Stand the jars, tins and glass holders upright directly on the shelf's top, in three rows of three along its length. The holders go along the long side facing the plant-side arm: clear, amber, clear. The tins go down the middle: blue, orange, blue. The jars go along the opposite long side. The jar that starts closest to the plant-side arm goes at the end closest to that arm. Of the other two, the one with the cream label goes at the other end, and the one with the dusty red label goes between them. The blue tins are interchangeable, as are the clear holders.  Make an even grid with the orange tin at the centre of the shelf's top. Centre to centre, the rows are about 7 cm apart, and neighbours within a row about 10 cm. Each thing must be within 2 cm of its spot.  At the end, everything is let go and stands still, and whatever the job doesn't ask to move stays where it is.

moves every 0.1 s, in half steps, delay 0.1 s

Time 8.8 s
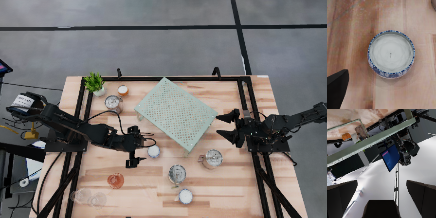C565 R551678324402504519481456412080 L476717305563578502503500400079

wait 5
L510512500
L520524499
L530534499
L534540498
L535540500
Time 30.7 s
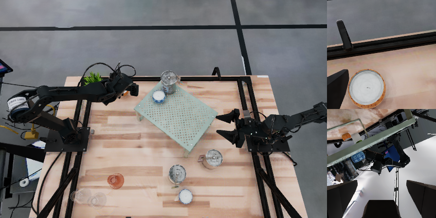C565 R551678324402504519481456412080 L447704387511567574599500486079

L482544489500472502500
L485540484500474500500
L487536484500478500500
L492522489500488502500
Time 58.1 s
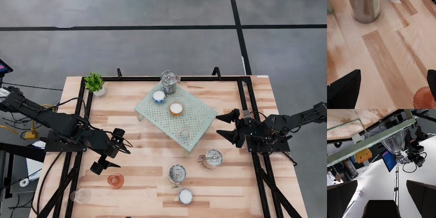C565 R551678324402504519481456412080 L456691289558576470455500411058

L453528475500516502500
L442536469500520502500
L462524480500512502500
L467520481500510502500
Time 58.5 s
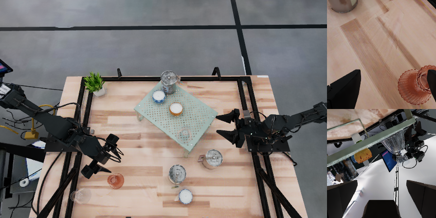C565 R551678324402504519481456412080 L447697284554576464445499416058

L469516483502510500500
L465520481502512502500
L473514486500508502500
L480512491
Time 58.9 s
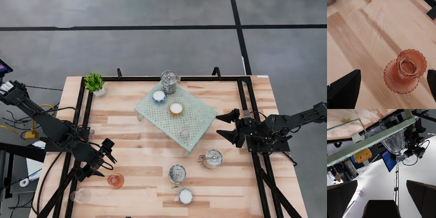C565 R551678324402504519481456412080 L440700281550577461439500421058

L485508492500504500500
L485508492
L489506494500504500500
L491508495
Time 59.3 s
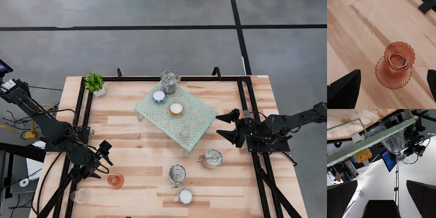C565 R551678324402504519481456412080 L437702279549577460437499422058

L493504497500502500500
L491504497
L491504497500502500500
L491506497
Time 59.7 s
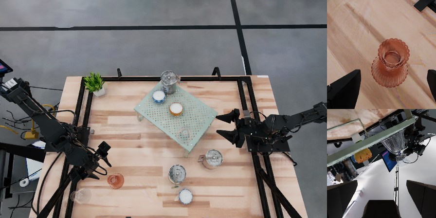C565 R551678324402504519481456412080 L435702278548577459436499424058

L498502498
L500502500
L500500500
hold
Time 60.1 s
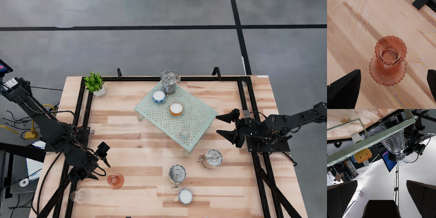C565 R551678324402504519481456412080 L435703278548577458435499424058

hold
hold
hold
L509512492
L516524487
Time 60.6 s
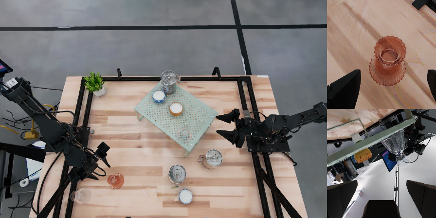C565 R551678324402504519481456412080 L435703278548577458435499424058

L523536482
L527540477
L527540477
L523536480
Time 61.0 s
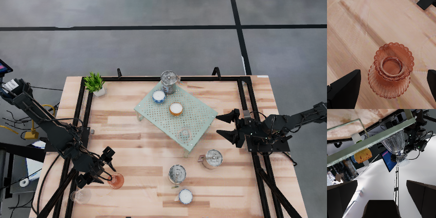C565 R551678324402504519481456412080 L439710274549577459436499423058

L516530485
L514520488
L507512495502502500460
L502506500500502500460
